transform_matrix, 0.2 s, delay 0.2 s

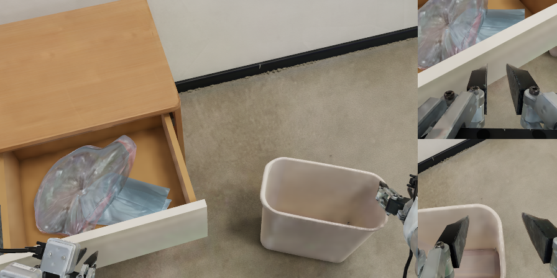R 387 -437 262, 69 -34 -64, -52 -85 -11, 59. L 419 168 368, 60 -39 -70, -55 -83 -1, 20. Camera 110 69 1135, 50 -18 -85, -34 -94 0
right matrix: 0.506 -0.516 0.691 0.387 -0.404 -0.850 -0.338 -0.437 0.762 -0.108 -0.639 0.262; gripper: 0.059
left matrix: 0.582 -0.554 0.596 0.419 -0.398 -0.832 -0.386 0.168 0.710 -0.012 -0.704 0.368; gripper: 0.020

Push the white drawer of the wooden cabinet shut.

right matrix: 0.506 -0.516 0.691 0.387 -0.405 -0.850 -0.338 -0.438 0.762 -0.109 -0.639 0.262; gripper: 0.060
left matrix: 0.559 -0.546 0.624 0.439 -0.363 -0.838 -0.407 0.166 0.745 0.001 -0.667 0.323; gripper: 0.000
